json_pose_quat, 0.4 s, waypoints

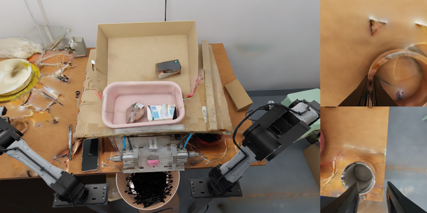R 212 -525 137, 34 9 -94, 7 -100 -7, 41. L 338 709 20, 25 7 -97, 25 -97 -1, 8. Camera -178 -35 910, 57 -3 -82, -5 -100 0
{"right": {"position": [0.212, -0.525, 0.137], "rotation": [0.040, -0.984, -0.027, -0.172], "gripper": 0.041}, "left": {"position": [0.338, 0.709, 0.020], "rotation": [0.019, -0.983, -0.126, -0.128], "gripper": 0.008}}

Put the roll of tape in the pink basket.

{"right": {"gripper": 0.040}, "left": {"position": [0.339, 0.686, 0.064], "rotation": [0.014, -0.984, -0.127, -0.123], "gripper": 0.000}}
